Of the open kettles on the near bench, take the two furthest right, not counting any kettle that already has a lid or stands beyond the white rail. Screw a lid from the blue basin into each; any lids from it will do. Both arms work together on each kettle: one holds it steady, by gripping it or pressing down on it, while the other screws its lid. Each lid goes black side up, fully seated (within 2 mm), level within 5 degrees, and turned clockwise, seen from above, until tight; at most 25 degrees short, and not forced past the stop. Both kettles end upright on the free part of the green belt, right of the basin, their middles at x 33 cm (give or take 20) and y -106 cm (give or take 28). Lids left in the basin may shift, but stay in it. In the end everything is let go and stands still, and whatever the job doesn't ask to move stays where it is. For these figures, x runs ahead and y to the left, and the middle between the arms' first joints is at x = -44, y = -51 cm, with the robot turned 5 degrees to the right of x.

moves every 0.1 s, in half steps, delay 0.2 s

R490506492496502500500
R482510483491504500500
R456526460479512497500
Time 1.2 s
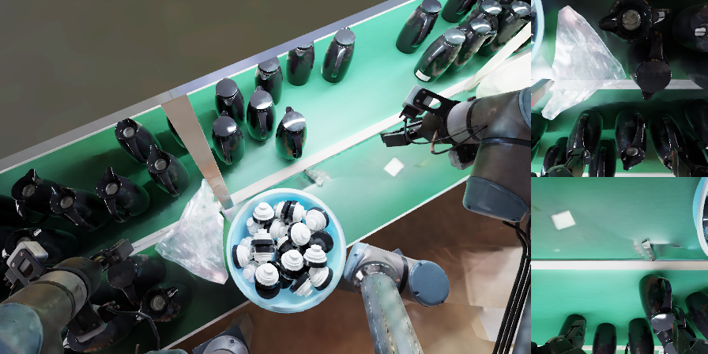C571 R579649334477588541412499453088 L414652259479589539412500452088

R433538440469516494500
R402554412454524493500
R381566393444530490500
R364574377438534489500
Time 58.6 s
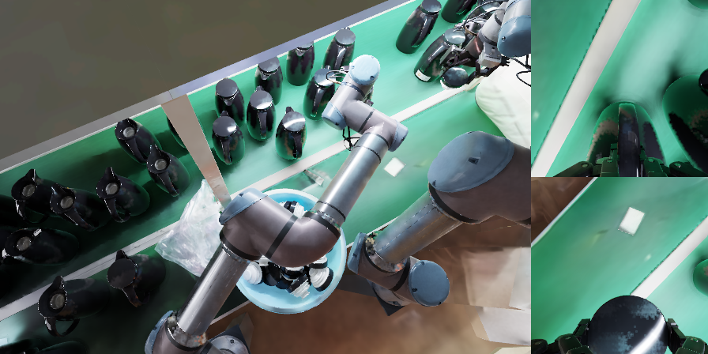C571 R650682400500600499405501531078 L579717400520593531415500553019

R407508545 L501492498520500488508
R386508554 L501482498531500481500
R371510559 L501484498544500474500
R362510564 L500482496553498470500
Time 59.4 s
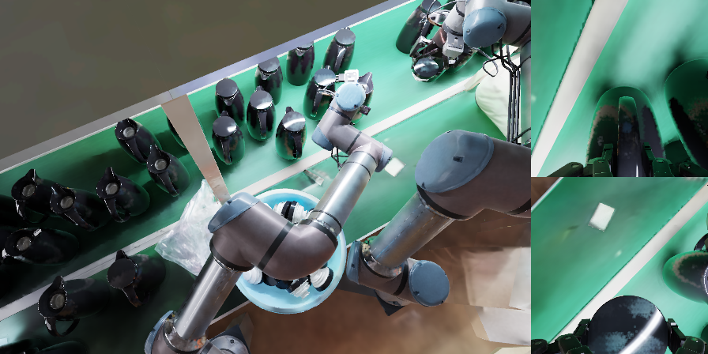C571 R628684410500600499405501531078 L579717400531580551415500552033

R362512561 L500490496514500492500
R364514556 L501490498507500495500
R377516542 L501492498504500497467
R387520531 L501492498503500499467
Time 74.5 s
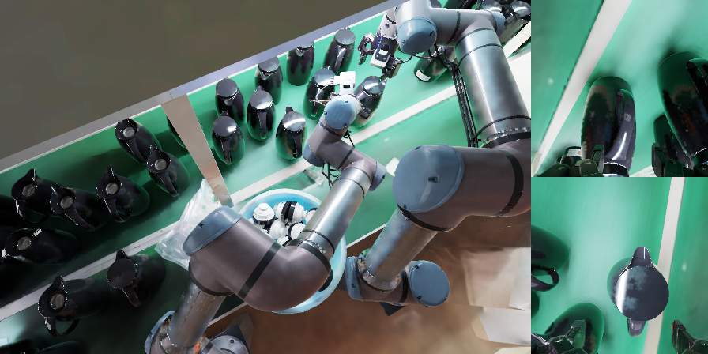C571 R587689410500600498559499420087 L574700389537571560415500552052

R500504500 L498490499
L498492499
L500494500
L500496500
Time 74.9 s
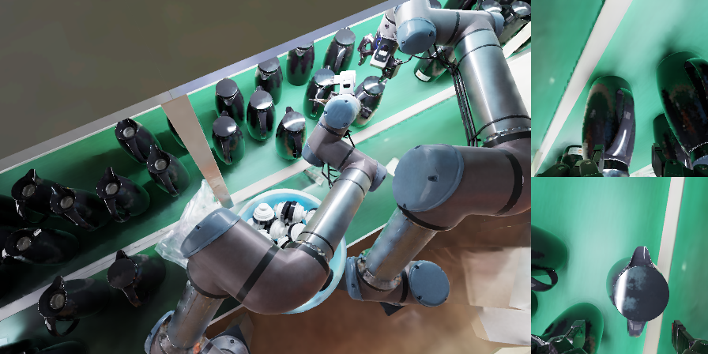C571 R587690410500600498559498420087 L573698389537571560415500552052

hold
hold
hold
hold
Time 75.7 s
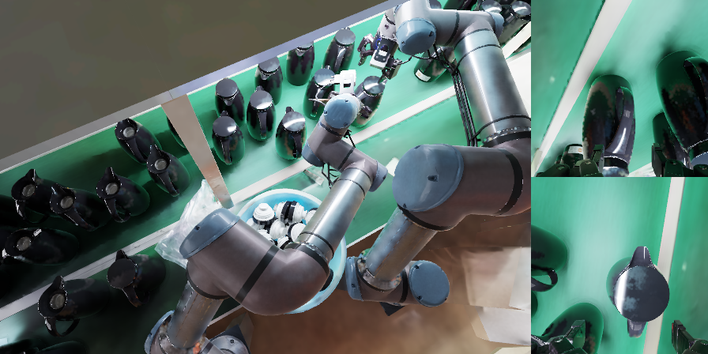C571 R587690410500600498559498420087 L573697389537571560415500552052

hold
hold
hold
hold
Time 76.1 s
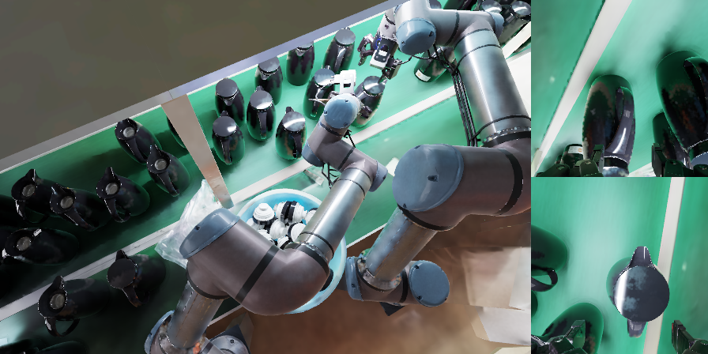C571 R587690410500600498559498420087 L573697389537571560415500552052

hold
hold
hold
hold
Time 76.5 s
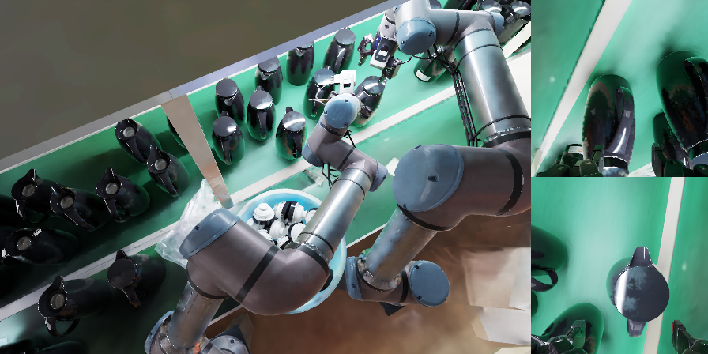C571 R587690410500600498559498420087 L573697389537571560415500552052

done
